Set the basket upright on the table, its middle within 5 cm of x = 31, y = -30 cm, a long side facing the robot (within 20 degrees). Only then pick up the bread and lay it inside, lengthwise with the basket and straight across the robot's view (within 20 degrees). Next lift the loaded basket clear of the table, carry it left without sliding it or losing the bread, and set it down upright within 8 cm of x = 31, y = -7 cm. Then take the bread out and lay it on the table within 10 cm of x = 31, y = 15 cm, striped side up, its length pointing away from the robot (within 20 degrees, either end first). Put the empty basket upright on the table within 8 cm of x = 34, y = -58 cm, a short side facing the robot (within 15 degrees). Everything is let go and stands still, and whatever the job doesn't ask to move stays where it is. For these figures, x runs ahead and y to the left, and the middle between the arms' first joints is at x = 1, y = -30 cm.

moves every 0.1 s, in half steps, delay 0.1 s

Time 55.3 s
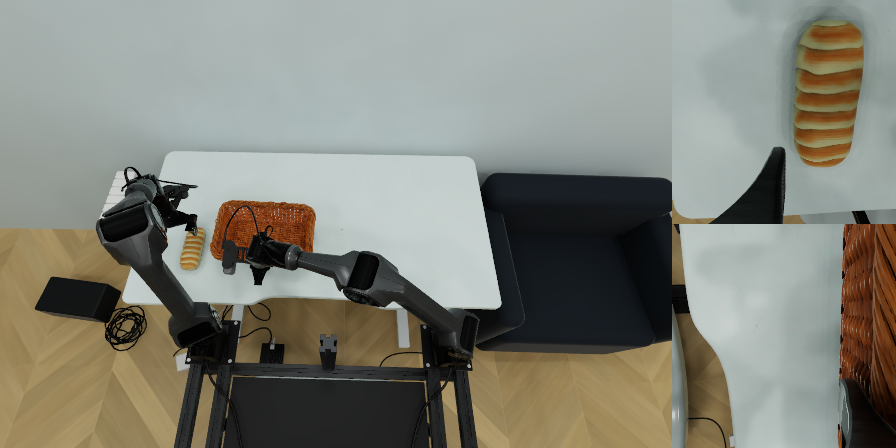C562 R449743344484596523502477597013 L386740366500600500600500497085

hold
R522502505500510498490
R543504512500518498490
R564504517500530500490
R575504527502536502490
R580502531504540503490
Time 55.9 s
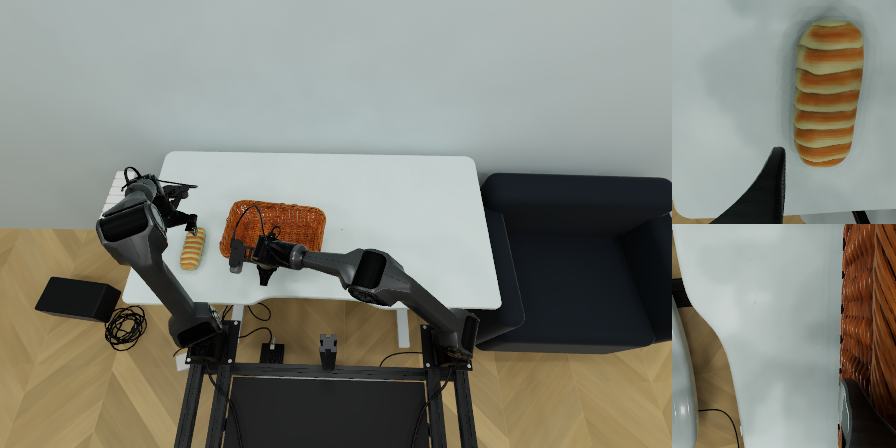C562 R456743344488596523511478597013 L386740366500600500600500497085

R580502531504540503490
R581502529504538503490
R581504529504538503490
R581504527504538501490
